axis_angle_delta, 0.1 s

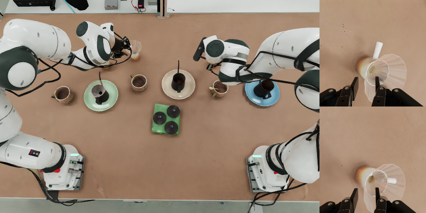R 540 -285 105, 44 -24 -87, 75 -43 50, 34. L 600 218 103, 32 -38 -87, 56 -66 50, 34. Camera -92 12 1041, 35 1 -94, 1 -100 -1

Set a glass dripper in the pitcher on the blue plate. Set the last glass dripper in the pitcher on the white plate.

right position: 0.0 0.0 0.0; gripper: 0.0
left position: 0.1 0.0 0.0; rotation: 0.00 0.04 1.00 0.5; gripper: 0.0
